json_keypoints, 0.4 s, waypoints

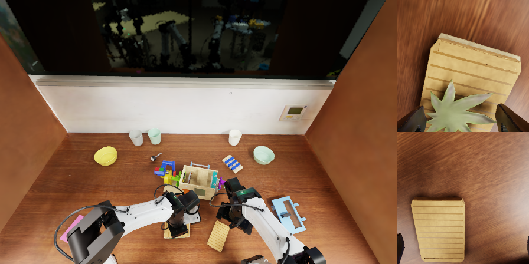R 180 -202 83, 0 1 -100, -45 -89 0, 93. L 176 29 38, 0 -3 -100, -94 -33 1, 55. Camera -57 -32 886, 69 -3 -73, -1 -100 3
{"right": {"points": [179.7, -203.0, 203.4, 205.4, -151.9, 83.6, 153.8, -252.9, 83.1]}, "left": {"points": [176.8, 32.5, 157.7, 140.8, 16.7, 38.3, 211.8, 41.6, 37.3]}}

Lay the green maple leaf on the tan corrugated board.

{"right": {"points": [179.9, -202.9, 203.4, 205.7, -151.6, 83.6, 153.9, -253.2, 83.2]}, "left": {"points": [177.4, 32.0, 155.5, 143.0, 16.8, 36.1, 210.4, 40.4, 35.0]}}
